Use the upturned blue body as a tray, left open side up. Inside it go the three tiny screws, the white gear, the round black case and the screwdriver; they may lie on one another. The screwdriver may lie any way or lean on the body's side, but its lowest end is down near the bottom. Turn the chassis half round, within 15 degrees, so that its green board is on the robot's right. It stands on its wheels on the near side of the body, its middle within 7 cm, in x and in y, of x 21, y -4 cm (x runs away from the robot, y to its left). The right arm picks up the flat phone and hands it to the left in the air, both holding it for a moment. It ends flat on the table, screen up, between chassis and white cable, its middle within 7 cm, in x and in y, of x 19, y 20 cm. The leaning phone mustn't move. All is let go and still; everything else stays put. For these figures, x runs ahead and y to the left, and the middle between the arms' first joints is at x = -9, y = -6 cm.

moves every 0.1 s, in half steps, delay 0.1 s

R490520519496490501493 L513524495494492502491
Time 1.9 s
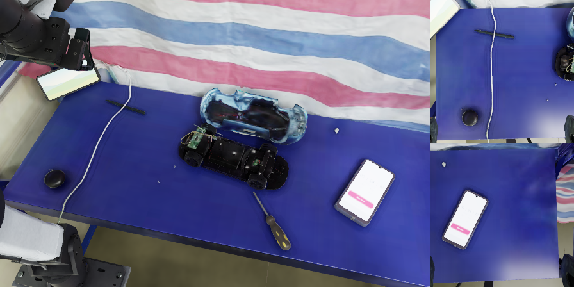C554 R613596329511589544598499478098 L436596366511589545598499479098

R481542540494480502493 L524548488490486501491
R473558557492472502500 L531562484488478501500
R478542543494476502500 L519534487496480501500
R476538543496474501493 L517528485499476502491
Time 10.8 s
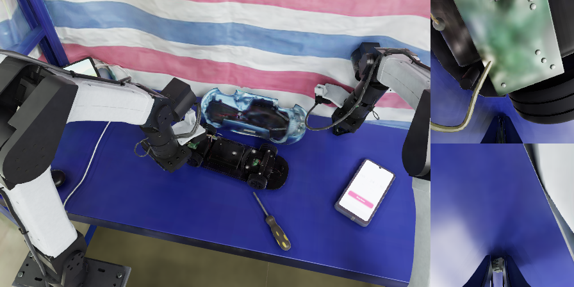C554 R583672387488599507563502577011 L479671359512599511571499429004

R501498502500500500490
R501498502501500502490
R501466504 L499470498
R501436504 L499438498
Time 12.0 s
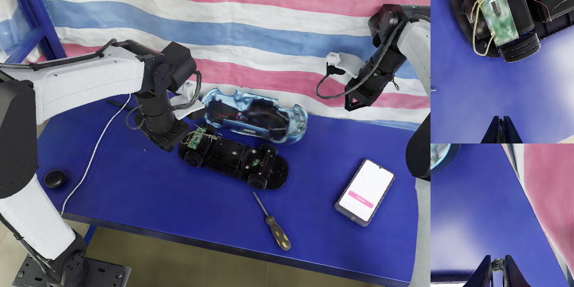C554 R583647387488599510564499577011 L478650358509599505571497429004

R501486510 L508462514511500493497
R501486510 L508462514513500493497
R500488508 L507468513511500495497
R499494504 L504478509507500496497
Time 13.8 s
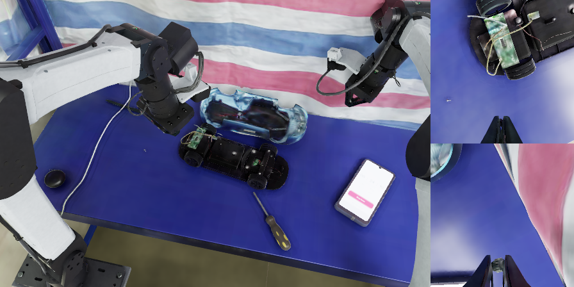C554 R582645388487598513563498577011 L484642366515598514575498434004

L546526533492476500497
L558520541493474498498
L569520552493472496498
L549528531492478500498
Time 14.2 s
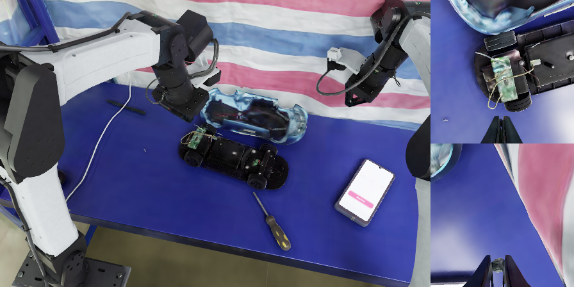C554 R582645388487598513563498577011 L491641375516597515582496443004

L549528531492476500498
L558526539492474500498
L569526552493470498498
L548534533492478500498
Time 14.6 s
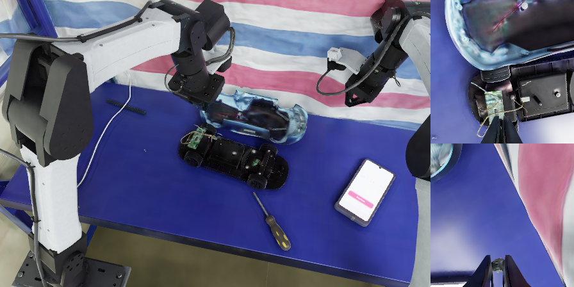C554 R582645388487598513563498577011 L499640383517597517588493453004

L547534531492476500498
L556532539494474500498
L571532552495472497498
L551540530492478502498
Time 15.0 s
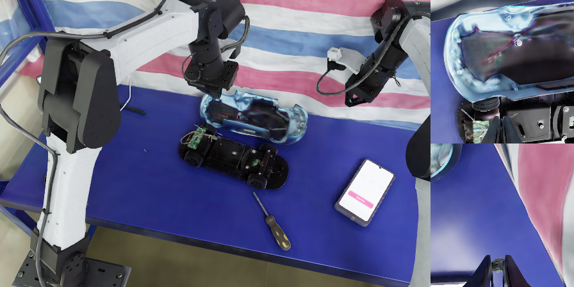C554 R582645388487598513563498577011 L507640391518596519593490464004

L541568522491480504498
L536588520491482504498
L536592518489484507498
L526608506487490507498
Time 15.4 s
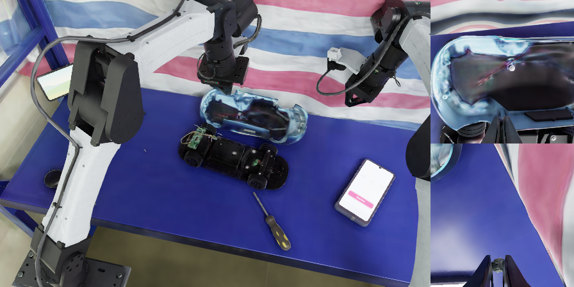C554 R582645388487598513563498577011 L512646396517597519595489472004

L518614497490494509498
L510608491490496509498
L501614479487498512498
L500614477487498512498
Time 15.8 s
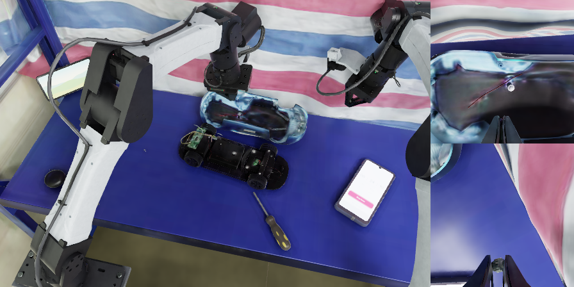C554 R582645388487598513563498577011 L514654398517597520596488475004

L500602475487500512498
L500592475487500512498
L500578477488500511498
L500570477488500509498
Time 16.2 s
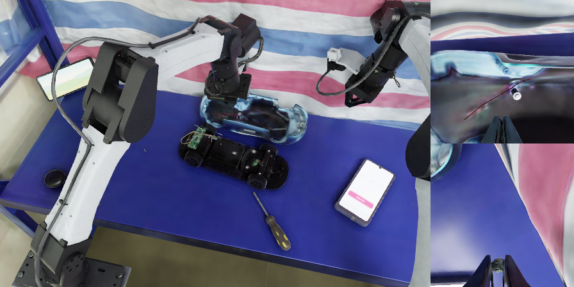C554 R582645388487598513563498577011 L514659398516597519596489475004

R473500501499518502490 L500566477490500509498
R447500502497534505490 L500566477490500509498
R426500503496548507490 L500564475488500511514
R416500501496554509490 L500560475490500509514
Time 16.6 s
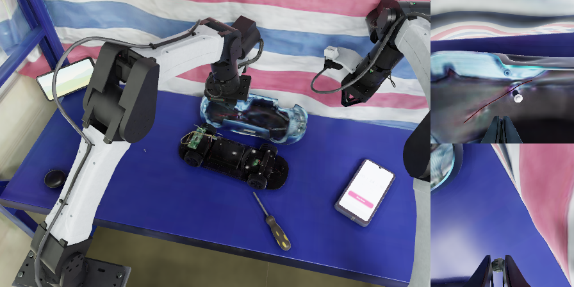C554 R576645389487598514571500571011 L514661398516597518596489475007

R430500500496554507490 L501522479492500508510
R448500497496552507490 L499474488497500503500
R460498496497550505490 L502426499
R476500496497538503490 L510420514509500494500
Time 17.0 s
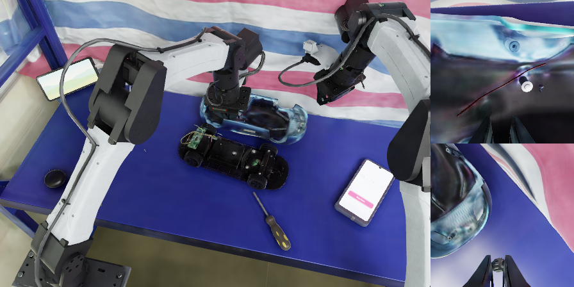C554 R565646390485598515583504556011 L513664393510599511597493475016

R474494494498536501490 L513408517512498491500
R467490498501538502490 L505402511511498493500
R458490498501540502490 L507382513514498490500
R467490498501532502490 L508400514514500490500
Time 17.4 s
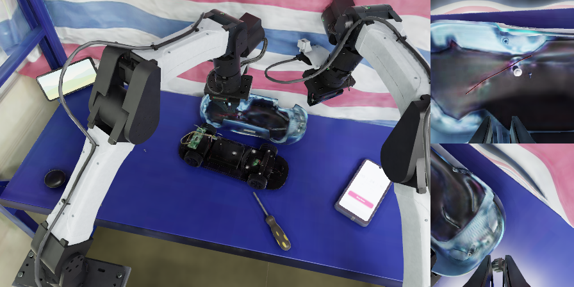C554 R558646389485598516592507539011 L513653394511599513597492475016

R465490501502536501490 L480422501509488494500
R460490506505542503490 L451436486505476497500
R460490506505540503490 L439436481503472497500
R453492502503542503490 L429438481503468497506
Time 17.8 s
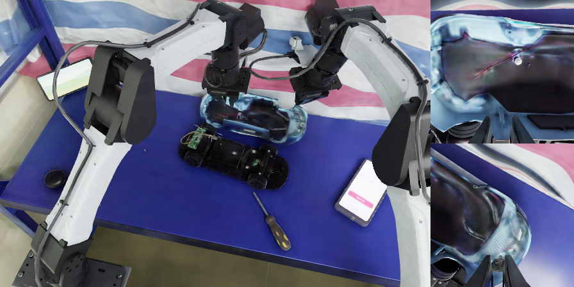C554 R551646389485597518596510525011 L509649390509599511598494481016

R453494504503544503490 L418448486503462497506
R457494509505544503490 L418462486502464499500
R461516510504542501490 L419472484502462499500
R466540511499542498490 L418476480502462499500
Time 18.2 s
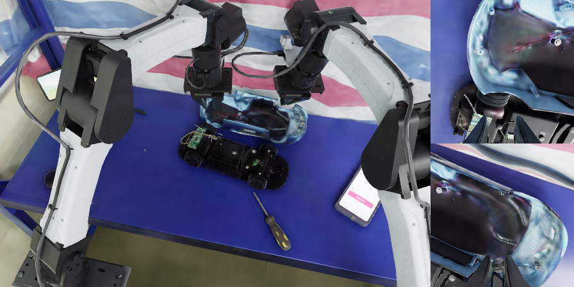C554 R542645389485596522599513509011 L497648386504599509600496498022

R474554505495538495490 L420476479501464498500
R488576501490528492490 L421482481501462498507
R499576504492520492490 L421490481501462498507
R508574506491514490490 L422498479499464498500
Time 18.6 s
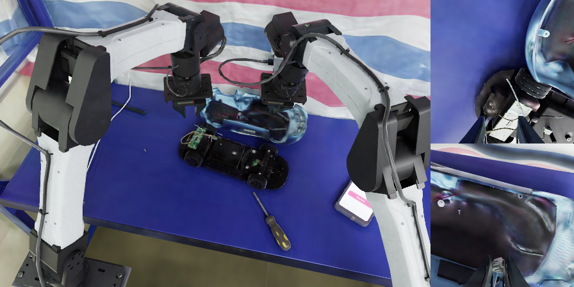C554 R537655390489598519599513495011 L485651381500600505599499516028

R513566501492510492490 L422504479499464498500
R511556501496508493490 L422508479499464498500
R509538502500506494490 L424510478499464496500
R512526497500504494490 L447498487503474495500
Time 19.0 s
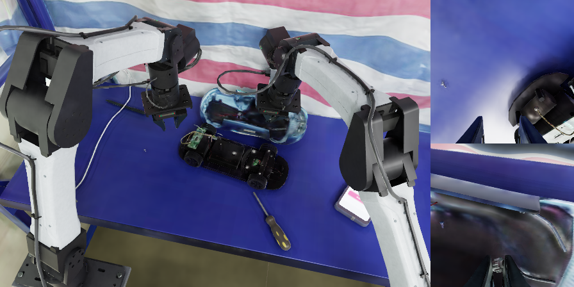C554 R537664390490598516599511493011 L472657376497600500594503533028

R511522495500504494490 L449498486503474495507
R512518497500504494490 L446504483502472493507
R512512497500504494490 L432512476498468494500
R510508499502504493490 L450502484500474494500
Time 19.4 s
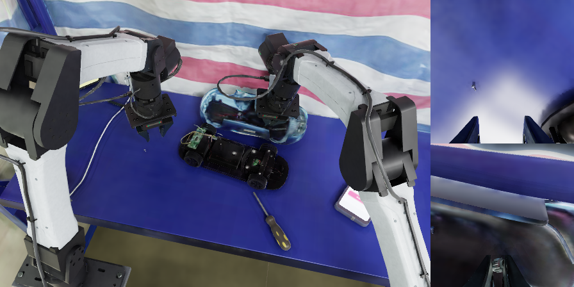C554 R538667390490598515599511492011 L463662372497600497589505546035

R512508497500504494490 L476488494502484493500
R512506497500504494490 L497476505508492492500
R512506497500504494490 L500474506509496494500
R512506497500504494490 L500474506509496494500
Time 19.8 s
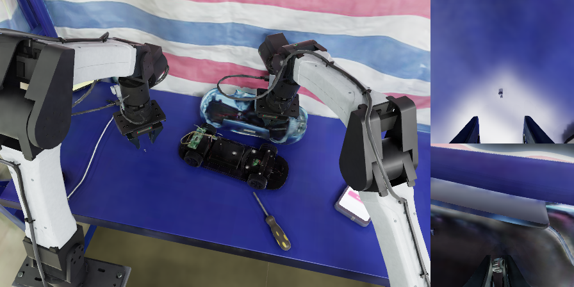C554 R538667390490598516599511492011 L460663371497600495586505550035

R512506497500504494514 L497476505507496494500
R510502497501504496514 L499480504507496494500
R506498500501502498511 L499490502
R504494501
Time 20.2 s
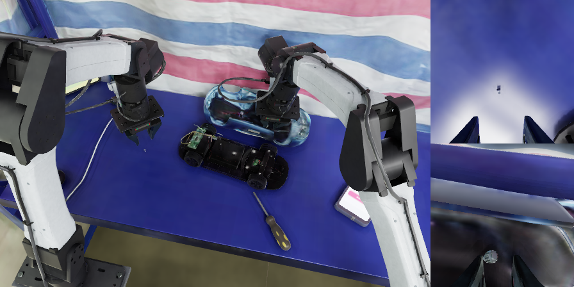C554 R539669389493599515599508491024 L460660372499600499586501552035

R501490502
R501490502
R501460502507500502500
R499430502511500503500
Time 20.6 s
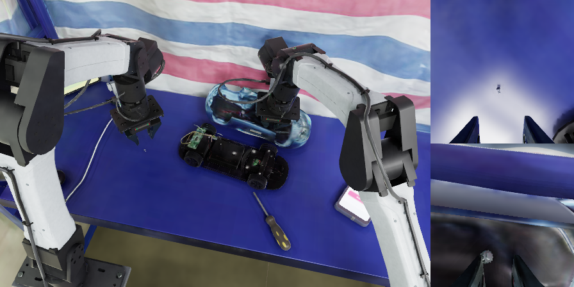C554 R539669389493599515599508491024 L460661372500600499585501552035

R499402504516500506500
R497404505516498506500
R498400501516498506500
R501404496514496505500
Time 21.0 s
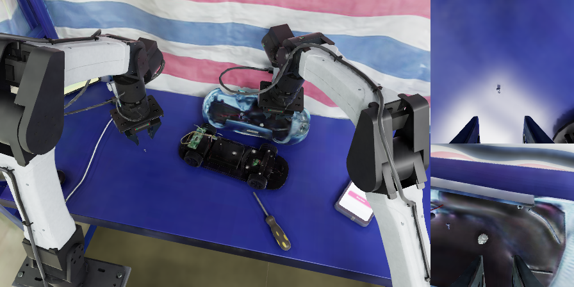C554 R539657390491597522599511491024 L460661372500600499585501552035

R503398495514496507500
R500410500514496507500
R519424485514494505500
R537438466511490501500
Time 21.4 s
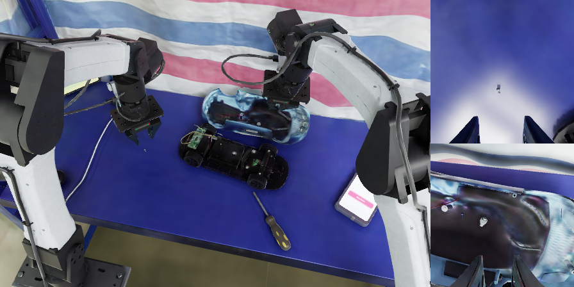C554 R540648388490596526599512492024 L460661372500600499585501552035

R555446448508488498500
R545458468506490500500
R549472466504490499500
R553486459501488498500
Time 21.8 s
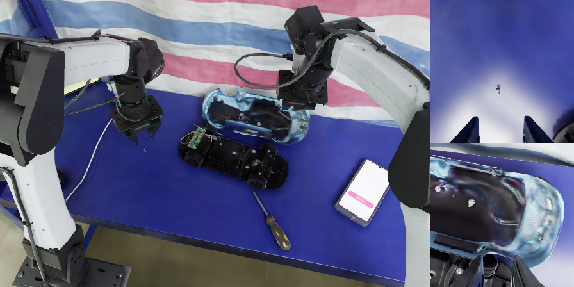C554 R546642382491596528599511495024 L460661372500600499585501552035

R562490445499488496500
R550482462502488499500
R548478463504488499500
R550482456502486499500
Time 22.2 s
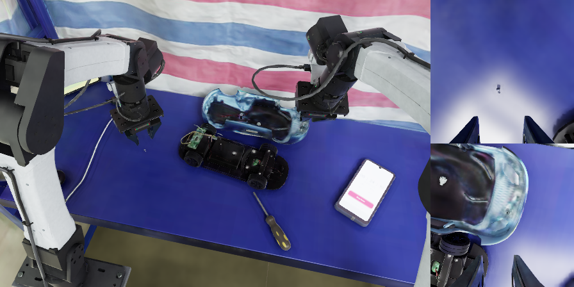C554 R556643373493596525600508497024 L460661372500600499585501552035

R560488445499486498500
R546484461502488501500
R544484462504486501505
R547488457502484499505
